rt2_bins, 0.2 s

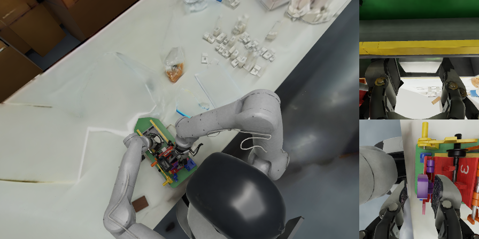R 267 4 212, -21 54 -82, 94 -11 -31, 35. L 455 -27 58, -6 -40 -91, 99 -15 0, 53. Camera 209 44 1186, 20 -22 -95, -74 -68 0

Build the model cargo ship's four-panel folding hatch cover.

0 128 128 128 128 128 128 179 127 128 127 128 128 128 228
